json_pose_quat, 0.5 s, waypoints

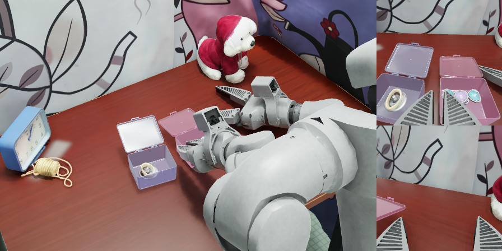R 458 -172 15, 87 43 -25, 45 -89 1, 118. L 321 0 59, 79 -6 -61, -6 -100 2, 16. Base. Camera -455 547 1004, 60 -43 -68, -58 -81 0
{"right": {"position": [0.458, -0.172, 0.015], "rotation": [0.138, -0.768, -0.183, -0.598], "gripper": 0.118}, "left": {"position": [0.321, 0.000, 0.059], "rotation": [0.022, 0.897, -0.020, 0.440], "gripper": 0.016}, "base": [0.000, 0.000, 0.000]}

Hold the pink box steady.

{"right": {"position": [0.461, -0.163, 0.015], "rotation": [0.138, -0.767, -0.183, -0.599], "gripper": 0.119}, "left": {"position": [0.324, -0.003, 0.054], "rotation": [0.027, 0.897, -0.022, 0.440], "gripper": 0.017}}
